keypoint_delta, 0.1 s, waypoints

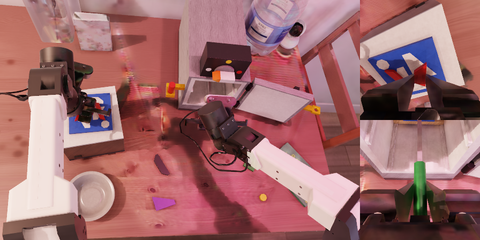R 205 759 356, 2 71 70, 100 -3 -1, 18. L -149 695 305, 5 97 24, -98 1 20, 17. Camera 847, 14 91 39, 99 -15 0

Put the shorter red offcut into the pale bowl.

R500499500519498503483498503 L501490500514500497482500503
